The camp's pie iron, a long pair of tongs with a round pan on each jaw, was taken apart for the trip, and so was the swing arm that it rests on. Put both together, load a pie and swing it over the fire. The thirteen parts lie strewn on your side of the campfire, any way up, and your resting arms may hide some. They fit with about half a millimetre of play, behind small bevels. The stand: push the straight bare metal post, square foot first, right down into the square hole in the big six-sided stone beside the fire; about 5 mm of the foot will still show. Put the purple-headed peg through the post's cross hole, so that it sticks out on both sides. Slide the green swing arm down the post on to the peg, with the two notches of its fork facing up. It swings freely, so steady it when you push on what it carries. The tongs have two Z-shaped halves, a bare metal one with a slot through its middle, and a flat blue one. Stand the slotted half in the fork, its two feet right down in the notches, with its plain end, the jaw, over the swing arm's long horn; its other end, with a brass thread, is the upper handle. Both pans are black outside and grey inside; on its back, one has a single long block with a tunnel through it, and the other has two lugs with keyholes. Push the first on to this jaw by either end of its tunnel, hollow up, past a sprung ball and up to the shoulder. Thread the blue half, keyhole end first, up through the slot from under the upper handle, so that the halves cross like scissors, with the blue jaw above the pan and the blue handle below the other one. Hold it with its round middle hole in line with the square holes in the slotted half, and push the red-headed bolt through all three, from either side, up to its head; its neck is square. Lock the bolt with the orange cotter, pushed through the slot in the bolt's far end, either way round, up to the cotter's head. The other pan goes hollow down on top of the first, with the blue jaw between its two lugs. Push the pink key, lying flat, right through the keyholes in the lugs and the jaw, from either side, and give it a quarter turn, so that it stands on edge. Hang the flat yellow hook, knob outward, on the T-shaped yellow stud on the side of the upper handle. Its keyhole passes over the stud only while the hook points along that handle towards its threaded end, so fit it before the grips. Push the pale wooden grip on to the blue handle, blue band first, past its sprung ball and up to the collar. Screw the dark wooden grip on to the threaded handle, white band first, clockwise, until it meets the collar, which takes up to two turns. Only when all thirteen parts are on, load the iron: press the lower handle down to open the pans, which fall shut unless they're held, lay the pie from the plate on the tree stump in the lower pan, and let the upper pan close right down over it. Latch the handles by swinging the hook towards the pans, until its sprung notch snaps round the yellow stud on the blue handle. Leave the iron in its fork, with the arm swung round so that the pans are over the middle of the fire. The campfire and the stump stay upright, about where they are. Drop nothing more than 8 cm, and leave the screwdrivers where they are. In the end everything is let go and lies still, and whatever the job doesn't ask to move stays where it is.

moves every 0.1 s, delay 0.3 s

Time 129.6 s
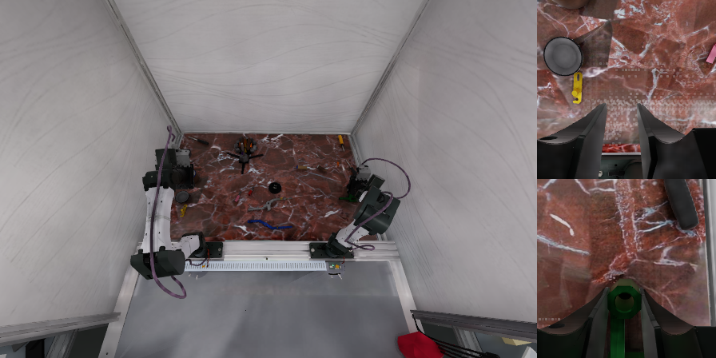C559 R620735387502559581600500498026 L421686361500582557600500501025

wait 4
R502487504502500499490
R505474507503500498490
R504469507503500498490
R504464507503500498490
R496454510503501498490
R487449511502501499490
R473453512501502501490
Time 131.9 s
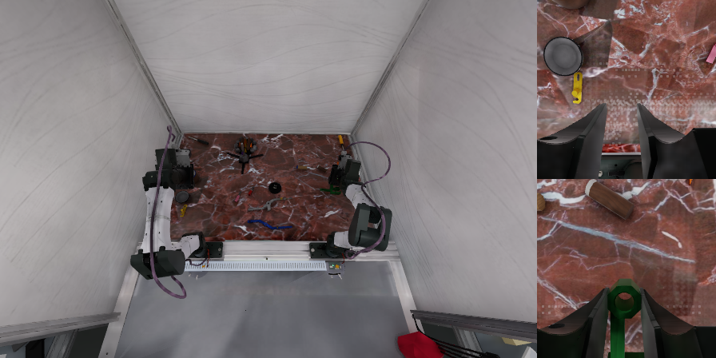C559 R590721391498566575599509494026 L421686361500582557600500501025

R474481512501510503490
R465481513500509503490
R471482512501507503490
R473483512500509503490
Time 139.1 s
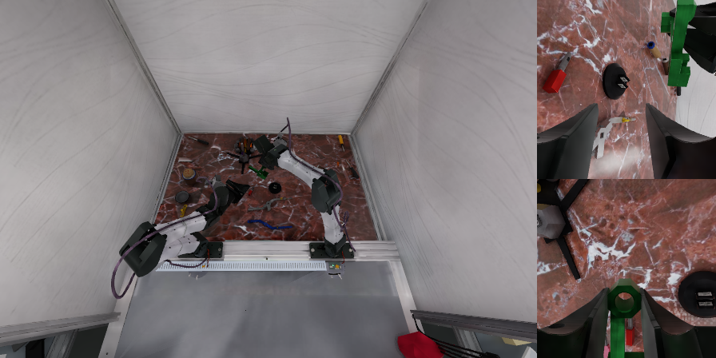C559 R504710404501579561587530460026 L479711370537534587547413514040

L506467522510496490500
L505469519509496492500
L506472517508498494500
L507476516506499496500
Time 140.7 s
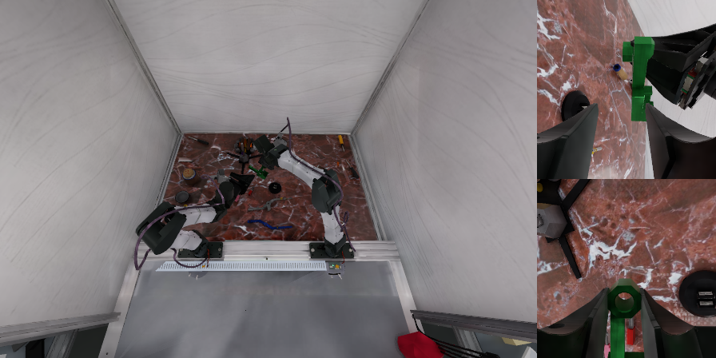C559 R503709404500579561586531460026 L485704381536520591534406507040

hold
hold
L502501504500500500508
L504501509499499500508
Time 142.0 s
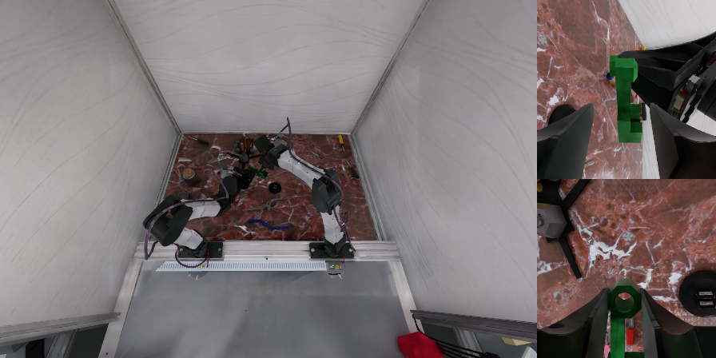C559 R503709404500579561586531460026 L488703387536519592534406506048

L503501507
L502500505
L501500502
hold
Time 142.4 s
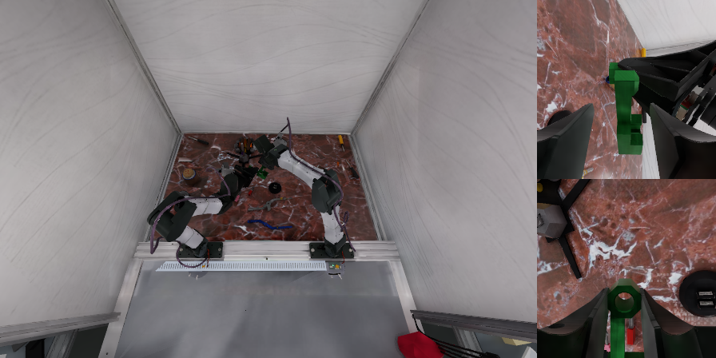C559 R503709404500579561586531460026 L489703390536519592534406506048

hold
L501500501500500500460
L500500501500500500460
L500500500500500500465
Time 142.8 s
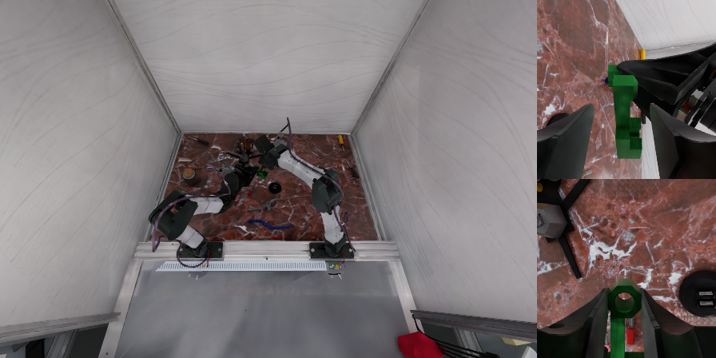C559 R503709404500579561586531460026 L489703390536519592534406506048

L500501500500500500488
L500501500500500500488
L500501500500500500488
hold
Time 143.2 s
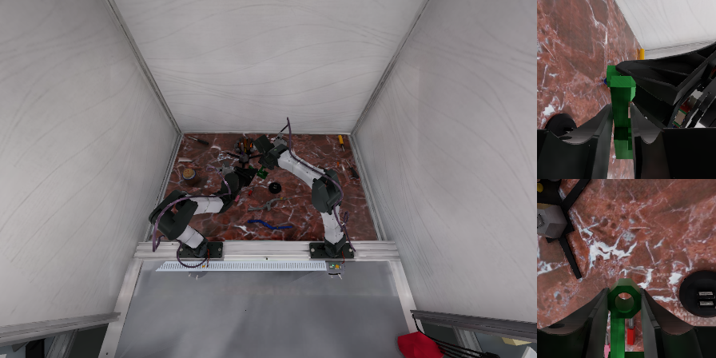C559 R503709404500579561586531460026 L489703390536518592534406505013

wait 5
R500500500500500500516
R500500500500500500516
R500500500500500500515
hold
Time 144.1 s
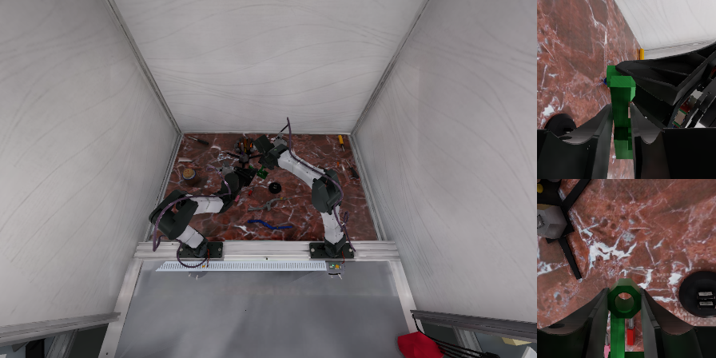C559 R503709404500579562586531460026 L489703391536518592534406505013

R502493498501500500500 L500496499
R502485496 L500496499
R502481492 L500496499
R502481488 L500496499
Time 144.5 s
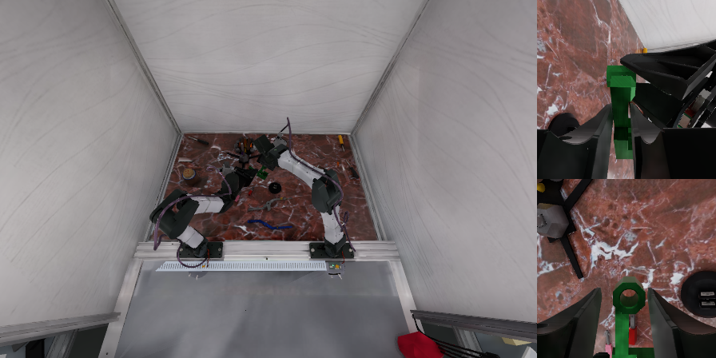C559 R503709405500579562586532460041 L489704391536519591535406506013

R503482484 L500497499
R503482482 L500497499
R506482481 L500497499
R508484481499501497500 L500497499
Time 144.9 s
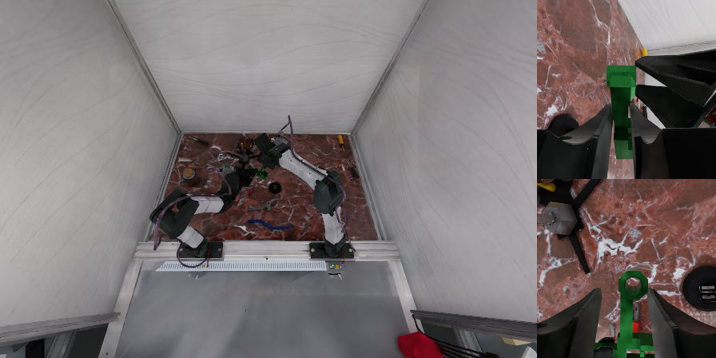C559 R502704403498578563586534461041 L489704391536519591535406506013

R510494487498501496500 L500497499
R510504492497502495500 L500497499
R509513497497502494500 L500497499
R509517499496502493500 L500498499
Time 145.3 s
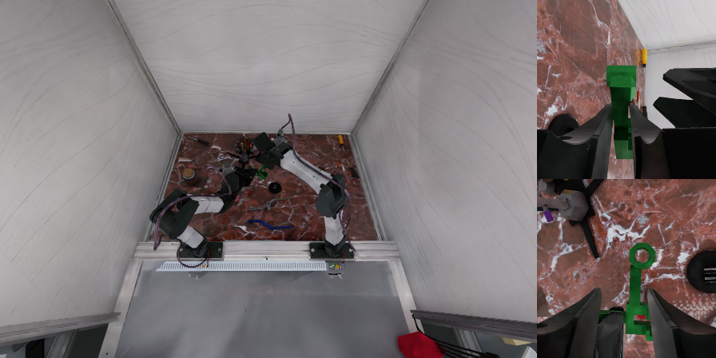C559 R501697398495577564585537463041 L489704391536519591535406506013

R508516500497502493500
R508516500497502493500
R507515500497502494500
R507516500497502494500
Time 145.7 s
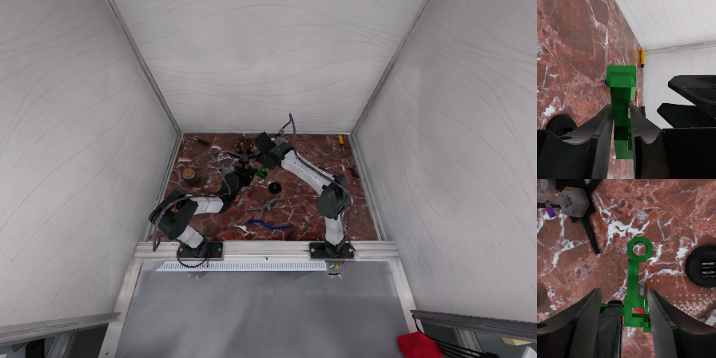C559 R501695397495577564585537463041 L489703391536518592534406505013

R507516500497502494500
R507515501498501494500
R505514501498501495500
R503511501498501496500
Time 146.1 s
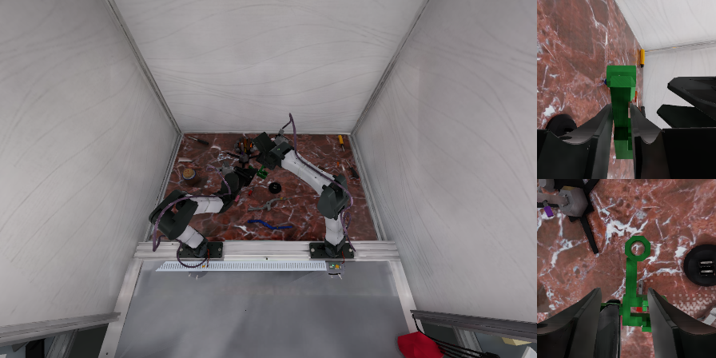C559 R502696396496578563585536462041 L489703391536518592534406505013

R502507501
R502502501
R501498501
R500497501
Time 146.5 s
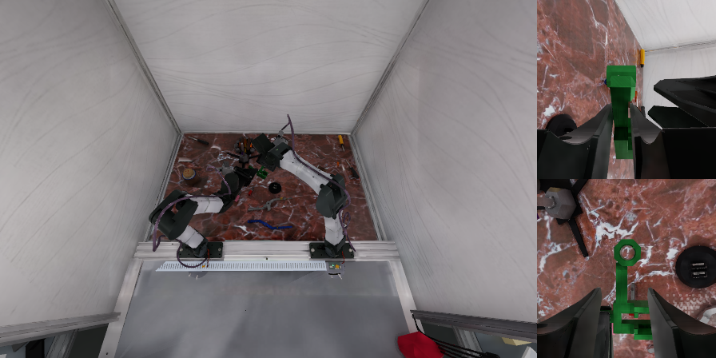C559 R503699396500579561586531461041 L489703391536518592534406505013

R500497501
R500497501
R500497501
R500497501
R500497501
R500497500
R500498500
R500498500
R500498500
hold
R500498500
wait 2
R513497496500497500500
R526496492500495499500
R538494485499493498500
R543491483499492497500
R538491485500491498500
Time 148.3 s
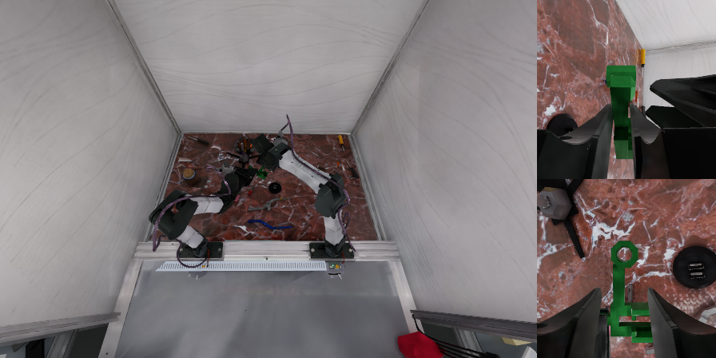C559 R504700396500579561587530461041 L489703390536518592534406506013

R536496483499490497500
R536501481498489496500
R537502481497489495500
R535502480497489495500
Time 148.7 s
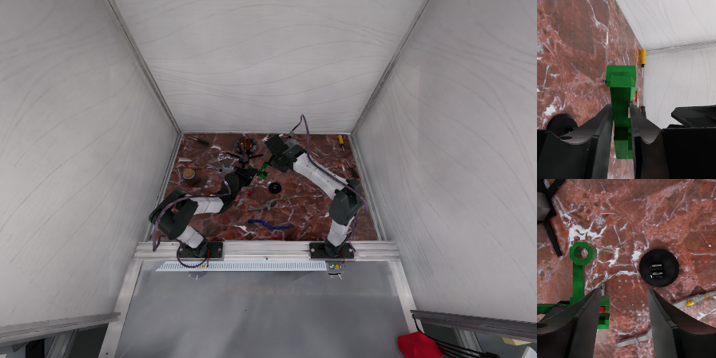C559 R518696392501579562589527464041 L489703390536518592534406506012

R533502480496490495500
R531506479495490495500
R532508478494490495500
R536509476493489494500
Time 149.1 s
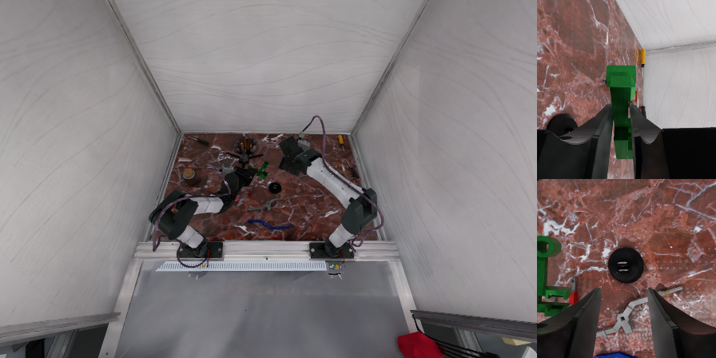C559 R530694387501579562593523470041 L489703390536518592534406506012

R539508474493489494500
R540506474494489494500
R540506473494488494500
R539507473494487494500
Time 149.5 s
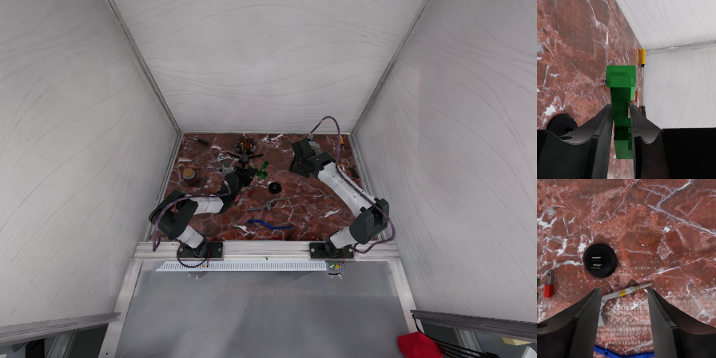C559 R541692382501579561595519475041 L489703390536518592534406506012

R538508474493487494500
R537509474493487494500
R537509474493486494500
R535510474492486495500
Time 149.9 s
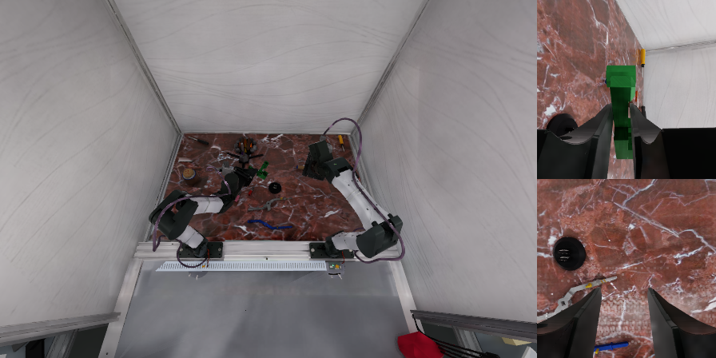C559 R556690377501579561597514480041 L489703390536518592534406506012

R535509474492485495500
R532508475493485496500
R528510476493485497500
R515511482493487498500
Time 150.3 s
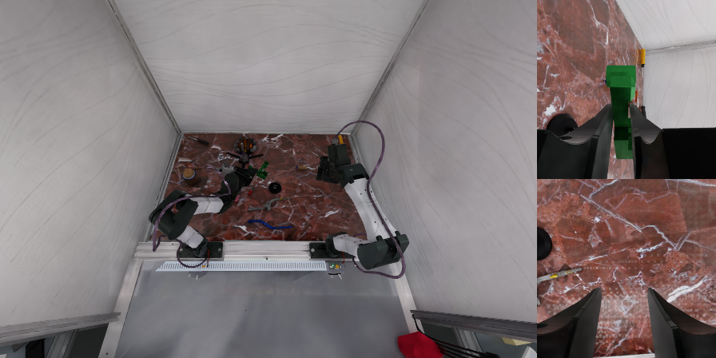C559 R570688371503579561598508485041 L489703390536518592534406506012

R513505486495487498500
R516500488497487498500
R514500491497489499500
R511499493499491500500
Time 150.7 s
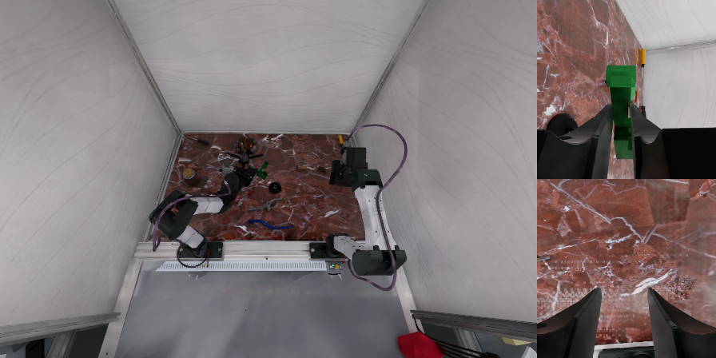C559 R581686365504580560599503490041 L489703390536518592534406506012

R502500497499491501500
R500502498498492501500
R502503498498494501500
R499502500498495502500
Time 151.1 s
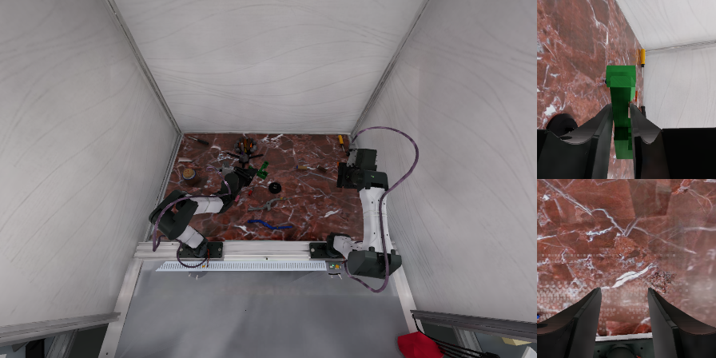C559 R588686362505581559600499494041 L489703390536518592534406506012

R496502501499495503500
R494502502499496503500
R494502502499496503500
R494502502499496503500
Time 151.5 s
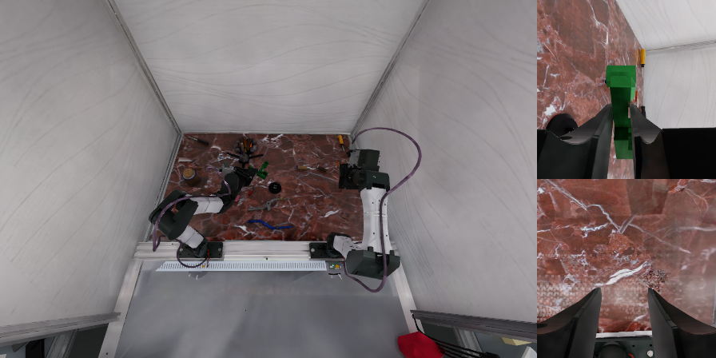C559 R589686361504581558600497497041 L489703390536518592534406506012

R494502502499496503500
R495502502499497503500
R497502502499498502500
R498502502
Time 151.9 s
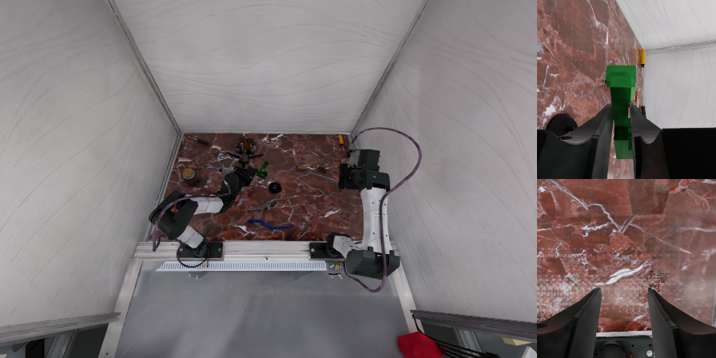C559 R589686361503581558600497498041 L489703390536518592534406506012

hold
hold
hold
hold
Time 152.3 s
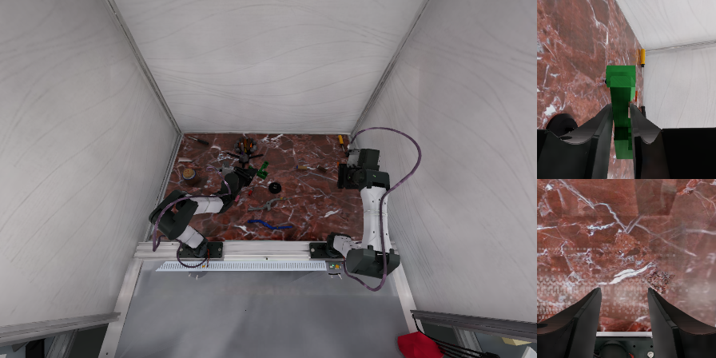C559 R588686362500582557600499501041 L489703390536518592534406506012

L493498507498501498490
L486496514496502495490
L478489523496503492490
L473481530497503490490
L479474528500505490490
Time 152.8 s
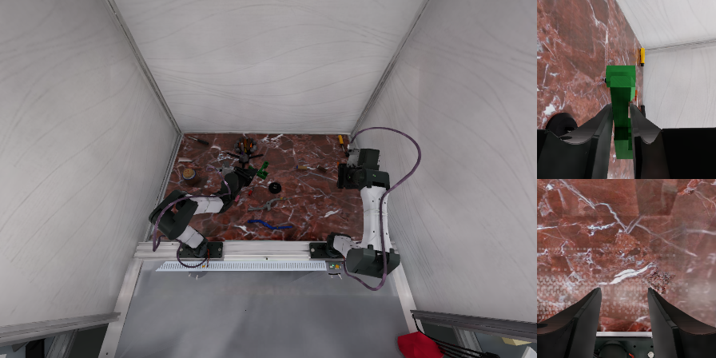C559 R588686362500582557600500501041 L489703391537519591533406506012

L483468528502508489490
L484469527502509488490
L482472527501509489490
L480474529500509489490
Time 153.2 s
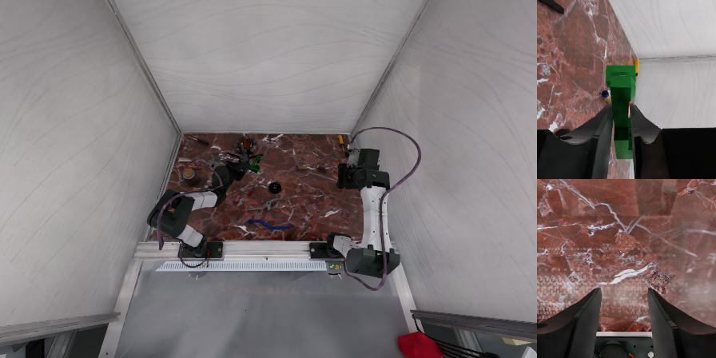C559 R588686362500582557600500501041 L479701399537519591526404510012

L480475528499509489490
L480475528499509489490
L479477528501509489490
L479480526502509490490
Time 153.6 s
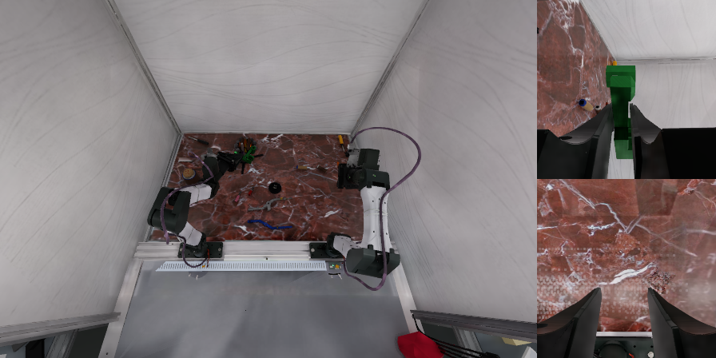C559 R588686362500582557600500501041 L471693407543512589515401506012

L481483523502509491490
L487483518503508493490
L491488513505506495490
L494495510506505497490
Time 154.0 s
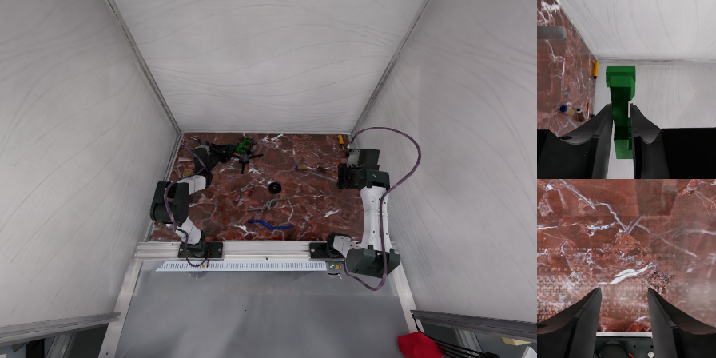C559 R588686362500582557600500501041 L463688416548508587505400506012

L494502509505504498490
L493503510504503499490
L494501508504501500490
L496499507504501500490
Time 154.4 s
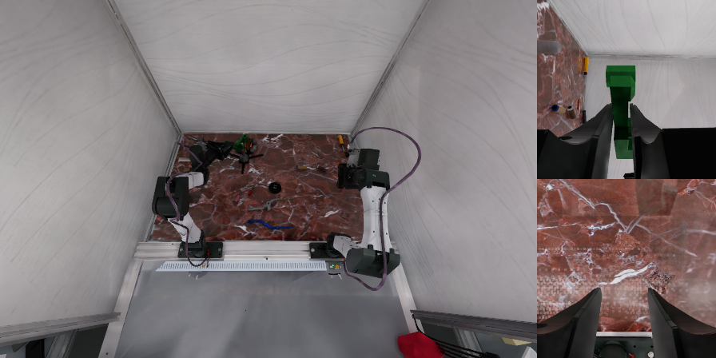C559 R588686362500582557600500501041 L460687419553504585500400505012

L497499506504500500490
L497502506503500500490
L496506506
L496505505
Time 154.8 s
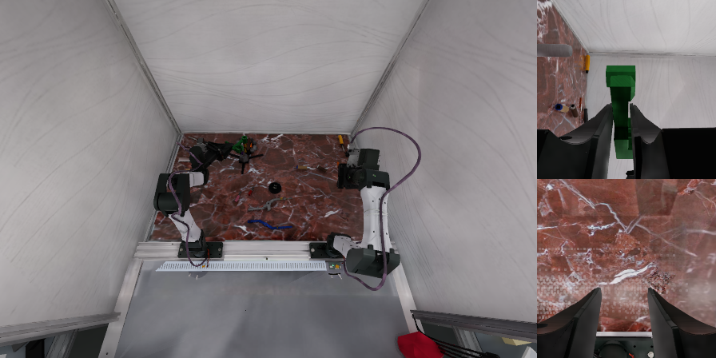C559 R588686362500582557600500501041 L459690419554503584500400504012

L496504505
L496502504
L496502504
L496503504
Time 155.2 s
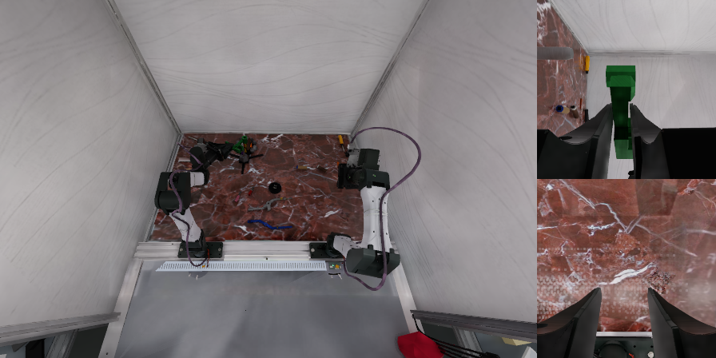C559 R588686362500582557600500501041 L459690420555502584500400503012

L496503504
L496503504
L497500503
L498497502
